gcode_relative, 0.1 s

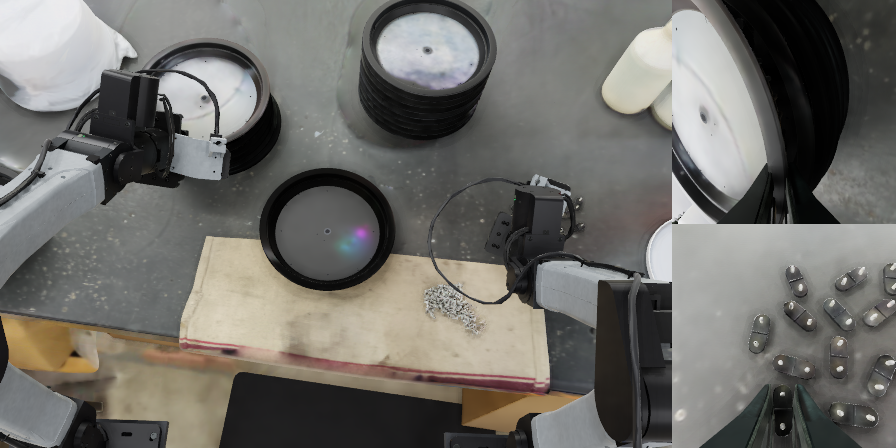R 359 -332 15, 64 -23 -74, -34 -94 0, 14. L 429 210 117, 61 -13 -78, -78 8 -62, 10. Camera -33 -28 840, 42 0 -91, 4 -100 2

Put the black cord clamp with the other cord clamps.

T1 G91 G1 X-0.2 Y0.4 Z7.3 A0.0 B-0.2 C0.0 S24.5
T2 G91 G1 X0.1 Y-0.1 Z-0.8 A-0.1 B0.3 C0.0 S22.7
